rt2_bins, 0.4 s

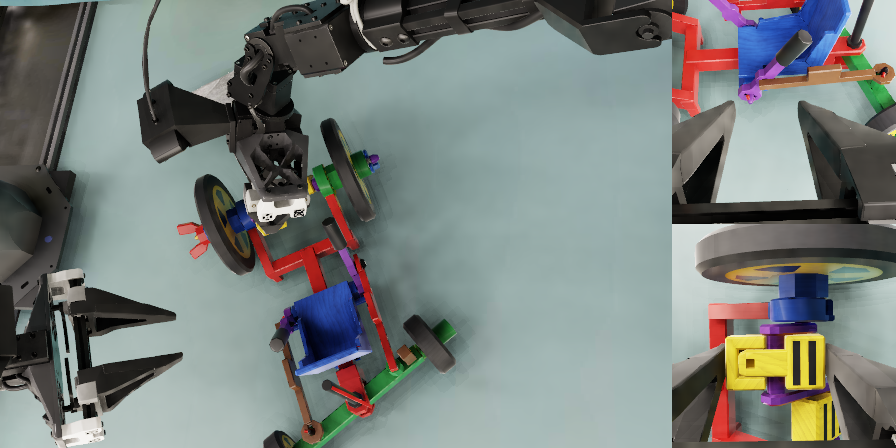R 17 76 88, -34 35 -87, 89 41 -18, 50. L -146 131 151, 33 -79 -51, -92 -39 0, 34. Camera -244 -205 707, 34 29 -89, 10 -96 -27

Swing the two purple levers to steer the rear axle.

0 121 125 126 126 131 130 108 128 128 128 128 128 128 125
